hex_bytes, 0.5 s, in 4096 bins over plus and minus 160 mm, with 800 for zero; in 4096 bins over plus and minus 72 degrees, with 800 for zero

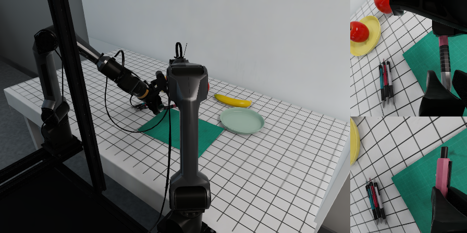R 27 568 922, 5 89 46, 35 42 -84, 13. L -54 545 890, 43 70 57, 37 44 -82, 27. Camera 668, 1 56 83, 100 -1 0

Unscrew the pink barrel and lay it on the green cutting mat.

7FF7FC7FA8077FF7FFFFF7EB81589D8067FA809BA8
